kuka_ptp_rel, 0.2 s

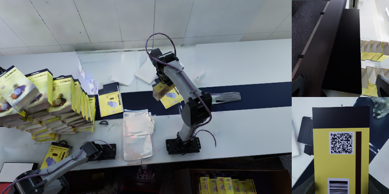R joints 22 97 96 -83 24 74, 325 -190 245, 24 -34 -91, -80 -59 1, 44. L joints 131 141 40 81 68 -73, -120 623 17, 47 87 -13, 3 14 99, 84. Camera -145 -22 968, 46 -3 -89, -8 -100 -1

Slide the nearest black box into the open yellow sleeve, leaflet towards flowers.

R: GRIP(33.4)
L: PTP_REL {A1 -0.17, A2 0.21, A3 0.34, A4 0.16, A5 0.08, A6 -0.40}
L: GRIP(85.5)
